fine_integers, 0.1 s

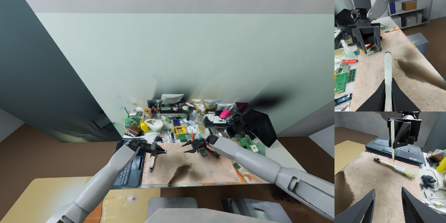R 430 -65 125, -22 95 -21, 95 26 18, 38. L 400 74 146, -12 -96 -25, -98 16 -15, 8. Base. Camera 157 59 801, 69 0 -72, 0 -100 0
43000,-6456,12493,-10477,-16148,-10719,3819,39974,7402,14558,11912,-15800,10932,792,0,0,0

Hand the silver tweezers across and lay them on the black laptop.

43906,-6863,11902,-9986,-17558,-10143,4438,39551,9718,13904,11594,-17361,10265,0,0,0,2
